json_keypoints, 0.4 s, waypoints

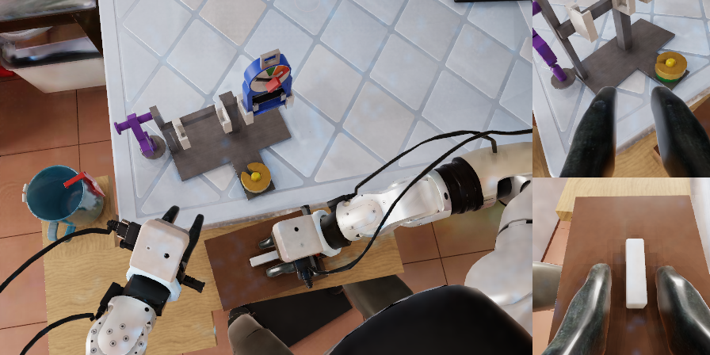R 169 18 61, 20 80 -57, 97 -25 -1, 29. L 266 84 151, 54 -70 -48, -82 -57 -10, 22. Camera 141 43 680, 21 -13 -97, -54 -84 0
{"right": {"points": [144.8, -78.0, 129.4, 145.4, 23.7, 61.2, 192.5, 11.3, 60.5]}, "left": {"points": [202.1, 167.5, 208.7, 249.2, 72.2, 149.3, 283.7, 96.0, 153.4]}}

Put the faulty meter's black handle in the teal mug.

{"right": {"points": [153.1, -94.0, 181.0, 157.7, 10.0, 116.1, 206.0, -4.8, 115.6]}, "left": {"points": [245.5, 118.1, 216.1, 295.0, 16.5, 171.4, 323.0, 41.6, 162.1]}}
